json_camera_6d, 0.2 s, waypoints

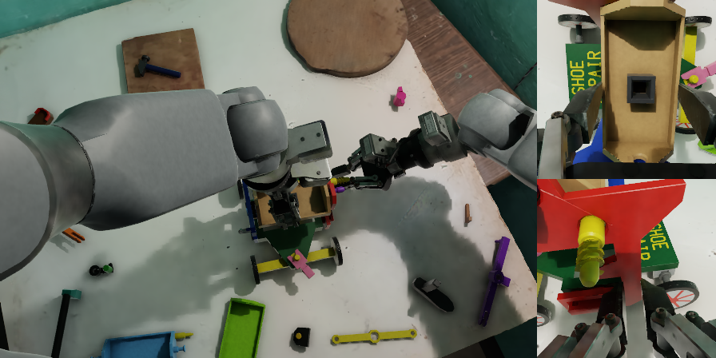R 105 10 908, -81 33 48, -17 -93 33, 16. L 36 37 822, 22 29 93, 19 92 -33, 64. Camera 922, 0 -33 -94
{"right": {"position": [0.105, 0.010, 0.908], "rotation": [-0.557, -0.187, -0.809, -0.175, -0.926, 0.334], "gripper": 0.016}, "left": {"position": [0.036, 0.037, 0.822], "rotation": [0.958, -0.246, -0.149, 0.186, 0.925, -0.332], "gripper": 0.064}}

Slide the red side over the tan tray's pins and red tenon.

{"right": {"position": [0.099, 0.011, 0.908], "rotation": [-0.564, -0.179, -0.806, -0.185, -0.924, 0.334], "gripper": 0.000}, "left": {"position": [0.035, 0.037, 0.822], "rotation": [0.958, -0.248, -0.146, 0.188, 0.924, -0.334], "gripper": 0.023}}
